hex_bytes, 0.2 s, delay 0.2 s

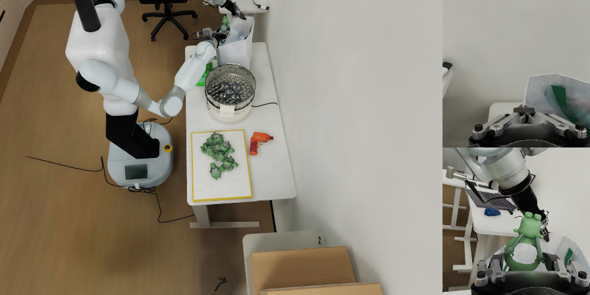R 19 1078 1325, 34 25 90, 93 -24 -28, 61. L 148 1114 1460, 73 68 7, 6 3 -100, 3. Camera 1415, 0 89 45, 100 0 0

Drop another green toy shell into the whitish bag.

8038028077F57FC8020B2800800800800800800FFF
